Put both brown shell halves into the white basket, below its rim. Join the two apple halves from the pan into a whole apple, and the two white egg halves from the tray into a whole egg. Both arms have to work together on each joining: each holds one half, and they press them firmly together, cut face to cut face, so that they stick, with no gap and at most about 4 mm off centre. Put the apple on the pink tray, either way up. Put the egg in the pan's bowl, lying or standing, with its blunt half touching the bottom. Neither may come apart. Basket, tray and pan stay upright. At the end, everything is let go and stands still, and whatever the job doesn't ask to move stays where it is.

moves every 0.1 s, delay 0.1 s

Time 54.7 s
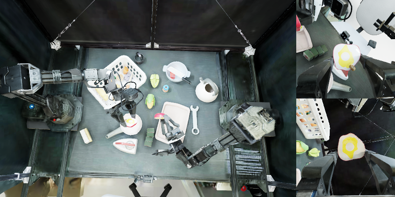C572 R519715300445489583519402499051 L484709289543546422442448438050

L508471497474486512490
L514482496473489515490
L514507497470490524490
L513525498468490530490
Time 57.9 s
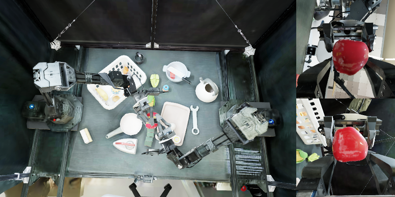C572 R510712300448490585519402500051 L507713286552514416521402496050

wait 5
L500499500
R500501499
R500502497 L501498503500499500490
R500501495500499500490 L502498505
R501501494 L502498506500498500490
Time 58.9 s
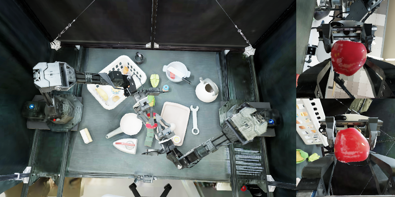C572 R510713300448490585519402499051 L507713286552514416521402496050

R501500493500498501490 L502498508
R502500492 L501499509
R502499492 L501498509500498499490
R502499492500498500490 L501499509
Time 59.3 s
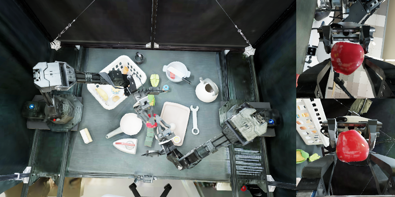C572 R510713298447489584518402499051 L507713288553515416521402496050

R501499492 L502498509500497499490
R501499490500497501490 L501499510
R502500489500497500490 L502498513500496499490
R502500487500496500490 L502498515500496499490
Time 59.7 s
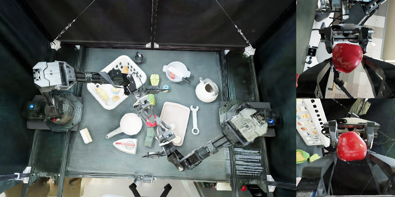C572 R510713297446489584518402499051 L508712289554515417521402497050

R502499484500496501490 L503499518500495499490
R502499483500496501490 L503498519500495499490
R502500484500496500490 L503498519500495499490
R501500486500496500490 L502499516500496499490
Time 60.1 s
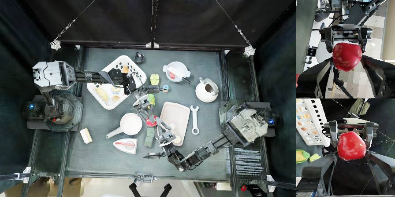C572 R510713296446489583518402499051 L508712289554514417521402497050

R501500487499496501490 L502498515500496499490
R501499492499497501490 L502499510500497499490
R500499496500498500490 L501499506500498499490
R500499498500499501490 L501499503
R500499501 L500499501500499500490
hold
L500499502
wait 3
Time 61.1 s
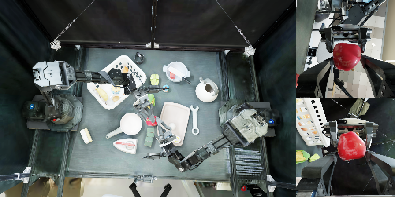C572 R510713296446489583519402499051 L508712290554514417521402497050

hold
hold
hold
L500498501
R500499500499501500514
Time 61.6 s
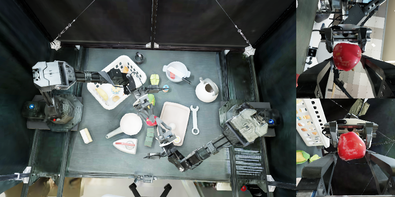C572 R510713296445488583519402499051 L508712290555515418521402497050

R500499500499501500509
R500499500499501500507
R501498502 L499501496
R500498501 L499502496
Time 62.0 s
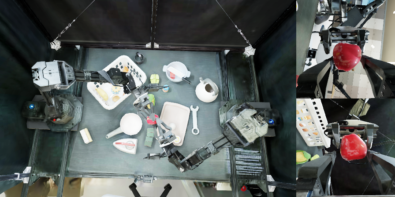C572 R510714296445489583519402500058 L508712291556514419521402497050

R500498501 L499502496
L499501496
L499502497
R503500497 L499501497
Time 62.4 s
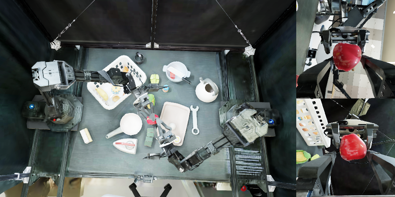C572 R510713296445489583519402500058 L508712291556514419521402497050

R505501493 L500501498
R510501485 L500501498
R514503478
R520506469 L502504501503501498490
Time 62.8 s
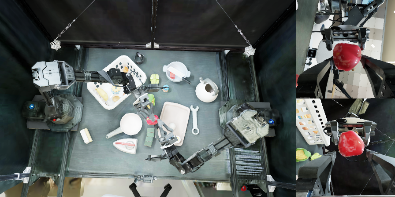C572 R512713293446489584519402500058 L508712291556514418521402497050

R525509462501499498500 L505507503507502497490
R529514471500501485500 L514518512520504491490
R531518484500504472500 L522528520532506486490
R532518499497504463500 L527534526538508484490
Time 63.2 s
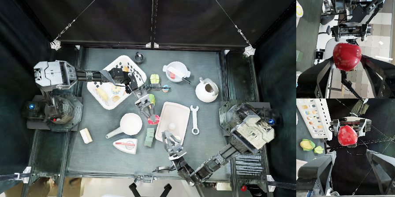C572 R520714283445492583514401500058 L509714291554520418516402487050

R534518508495503458500 L529536529540509483490
R535518511492501457500 L529537529541511483490
R536520509491499457500 L529536529541512483490
R536520509488496458500 L529536527541515483490
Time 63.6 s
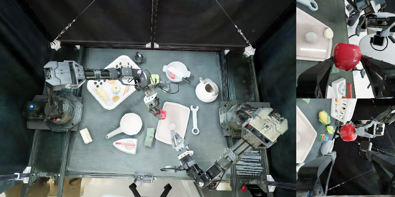C572 R532720283454527584459409506058 L519728301551549429489422438050

R536521509487494458500 L529536526541516484490
R536521510485492460500 L528536526540518485490
R537522511484492462500 L527537525540519486490
R536522511481491465500 L522540520537520488490
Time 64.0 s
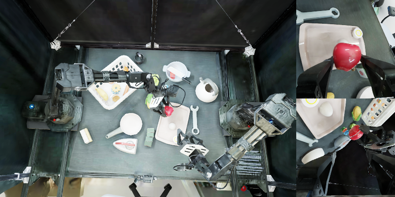C572 R543725285466556575423437512058 L527740309549567445464458417050

R537522510480490467500 L517540515535521490490
R537522510478489470500 L511536509524514494490
R537522509477489473500 L507530505513507496490
R534521508478490478500 L505521504505502498490
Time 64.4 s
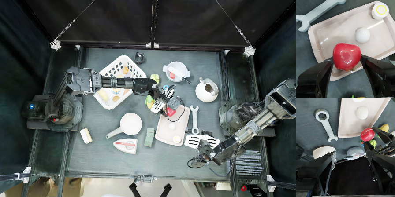C572 R557730288487585551402480509058 L533756313546581463439499420050

R531520506479492481500 L503516505
R521516504486495488500 L502510504
R512512502493499493500 L502505503
R507510500498500496500 L501502503
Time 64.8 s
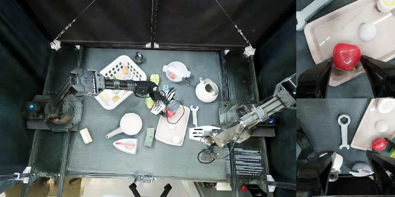C572 R564733290498595531400497502058 L534761314546581465438501422050

R505509501500500496500 L501500503
R504509501500500497500 L501501503
R504508501500500497500 L501500503
R503507501 L500500503
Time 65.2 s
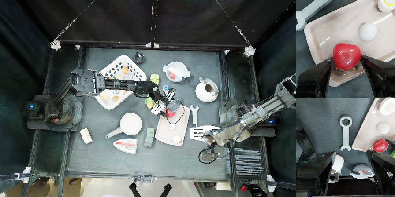C572 R566734290499596529400499502058 L534762314546581465438502422050

R502505501 L500500503
R501503501
hold
hold
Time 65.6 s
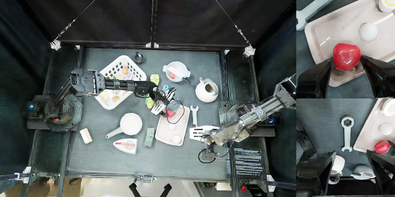C572 R566736290501596529400501502058 L534762314547581465438502421050

hold
L500499501501500500514
L500500501501500500510
L500500501500500500508
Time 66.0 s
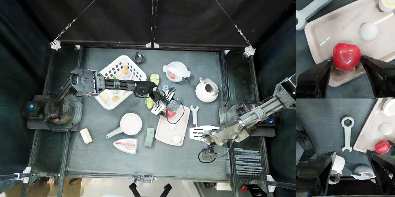C572 R566736290501596529400501502058 L534762314547581466438502421054

hold
hold
hold
hold
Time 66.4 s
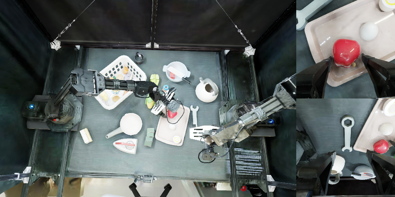C572 R566736290501596529400501502058 L534762314547581465438502421058

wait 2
L498495502
L497491503
L494481507
L491470510
L489460510500498497500
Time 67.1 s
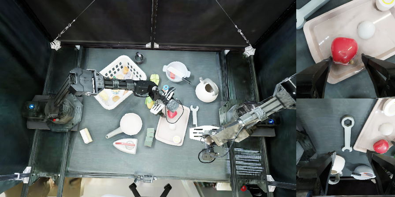C572 R566736290501596529400501502058 L532761314545582465438501422058

L489456509500496496500
L496465488496488491500
L504474468492480486500
L511483451491474483500
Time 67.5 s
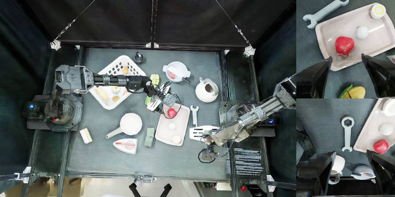C572 R566736290501596529400501502058 L529749317551579466443502418058

L513488440492472483500
L513491439495471485500
L512491443497470487500
L511496445498468490500
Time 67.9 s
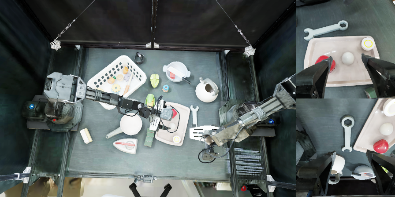C572 R566736290501596529400501502058 L534744296577562483478501402058

L510503448498467493500
L507519461500467498500
L505528474501467501500
L504523490501478502500
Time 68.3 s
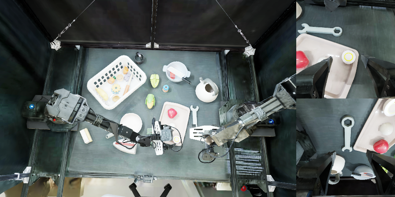C572 R566736290501596529400501502058 L536747279582556514518499402058

L503511497501489501500
L504502501501497499500
L504498499
L503498498
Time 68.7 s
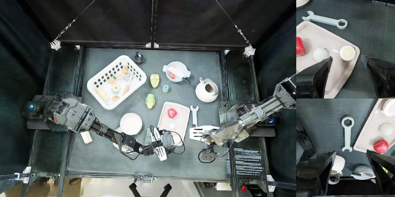C572 R566736290501596529400501502058 L536752278577558526532499405058

L503498498
L504498499
L503498498
L502498498
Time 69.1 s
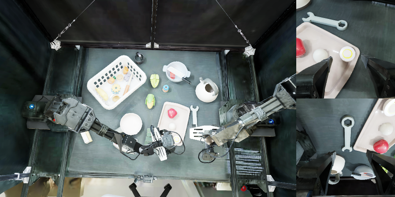C572 R566736290501596529400501502058 L537751278578557526532500405058

hold
hold
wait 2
L502505500499500500494
L505510500498500500494
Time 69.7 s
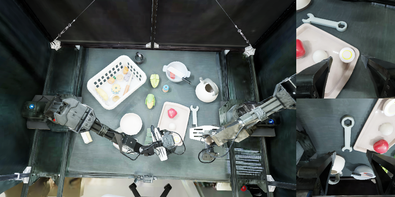C572 R566736290501596529400501502058 L537751278578556526532500405058

L506516502
L507520503
L507517505
L506515505
